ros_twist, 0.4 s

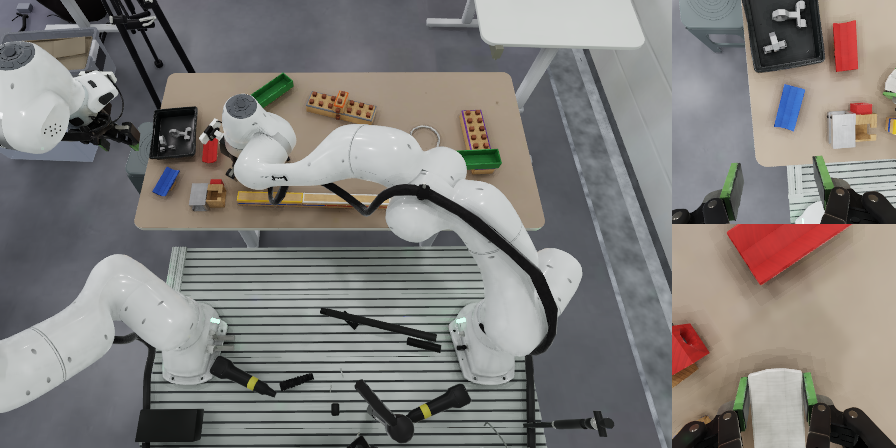R 446 290 22, 12 23 -97, 90 -44 1, 44. L 384 539 234, 17 0 -98, 1 -100 0, 63. Camera -192 -1 1043, 41 1 -91, 0 -100 -1

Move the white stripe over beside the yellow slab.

right_twist: {linear: {x: -0.002, y: -0.001, z: -0.002}, angular: {x: 0.00, y: 0.00, z: 0.00}}
right_gripper: {position: 0.010}
left_twist: {linear: {x: 0.000, y: 0.000, z: 0.000}, angular: {x: 0.00, y: 0.00, z: 0.00}}
left_gripper: {position: 0.062}
